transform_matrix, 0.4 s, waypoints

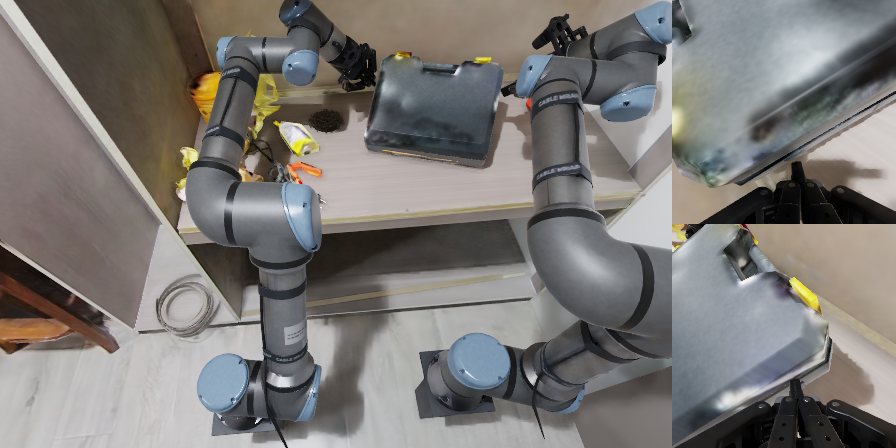R 568 -443 150, 51 42 -75, 69 -72 7, 0. L 705 -134 99, 13 -65 -75, -45 64 -62, 0. Camera -184 24 708, 57 -2 -82, -7 -100 -3
right matrix: 0.512 0.688 0.514 0.568 0.552 -0.722 0.417 -0.443 0.658 0.070 -0.750 0.150; gripper: 0.000
left matrix: -0.881 -0.454 0.128 0.705 -0.422 0.636 -0.646 -0.134 0.212 -0.624 -0.752 0.099; gripper: 0.000

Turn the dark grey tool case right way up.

right matrix: 0.457 0.728 0.511 0.590 0.583 -0.679 0.445 -0.435 0.671 0.095 -0.735 0.167
left matrix: -0.874 -0.453 0.176 0.711 -0.447 0.607 -0.657 -0.132 0.191 -0.653 -0.733 0.123
